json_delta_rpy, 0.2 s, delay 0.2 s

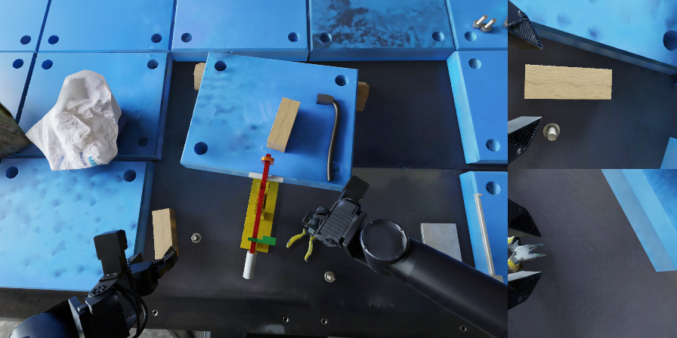R 182 -136 -30, -5 3 -100, -56 -83 0, 42. L 97 302 53, 34 7 -94, 22 -98 0, 80. Camera 161 19 764, 24 4 -97, 4 -100 -4

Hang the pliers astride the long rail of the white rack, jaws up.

{"right": {"position": {"x": 0.4, "y": 0.5, "z": 0.6}, "grip": 0.40}, "left": {"grip": 0.78}}
